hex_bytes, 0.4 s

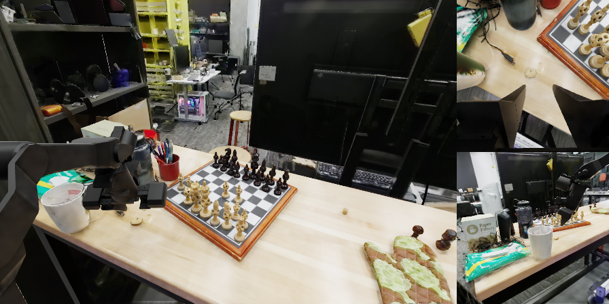R -235 430 449, -3 92 39, 100 0 9, 46. Camera 524, 2 48 88, 100 -4 0

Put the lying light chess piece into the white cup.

7F579A8838207BE7B4775
